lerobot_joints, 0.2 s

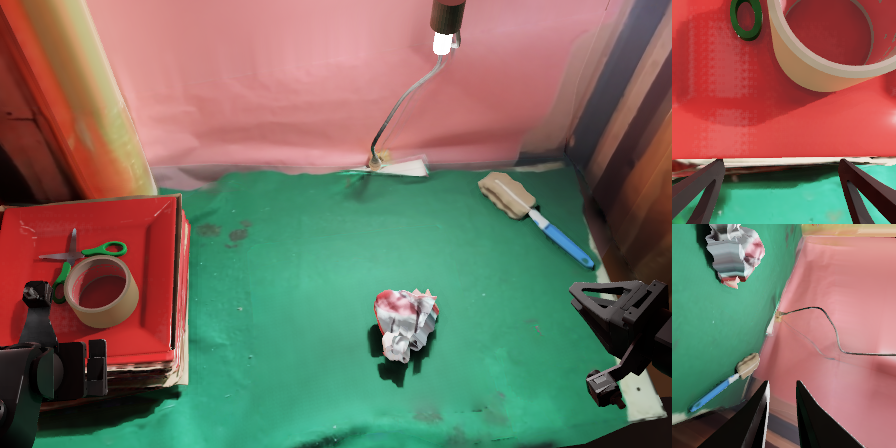R joints -70 84 78 -114 13 16 -7, 435 -316 204, 75 53 -39, 26 31 92, 20. L joints 67 -61 -77 110 80 46 -60, 463 323 94, 42 -1 -91, -3 -100 0, 89. Camera 92 17 925, 55 -6 -83, -11 -99 0
{"right_j1.pos": -69.9, "right_j2.pos": 84.0, "right_j3.pos": 77.8, "right_j4.pos": -113.7, "right_j5.pos": 13.2, "right_j6.pos": 16.2, "right_j7.pos": -7.4, "right_grip.pos": 20, "left_j1.pos": 66.8, "left_j2.pos": -61.4, "left_j3.pos": -76.8, "left_j4.pos": 110.0, "left_j5.pos": 80.5, "left_j6.pos": 45.7, "left_j7.pos": -60.2, "left_grip.pos": 89}

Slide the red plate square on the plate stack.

{"right_j1.pos": -69.9, "right_j2.pos": 84.0, "right_j3.pos": 77.8, "right_j4.pos": -113.7, "right_j5.pos": 13.2, "right_j6.pos": 16.2, "right_j7.pos": -7.4, "right_grip.pos": 20, "left_j1.pos": 66.9, "left_j2.pos": -62.4, "left_j3.pos": -76.9, "left_j4.pos": 112.0, "left_j5.pos": 80.4, "left_j6.pos": 46.2, "left_j7.pos": -60.1, "left_grip.pos": 90}
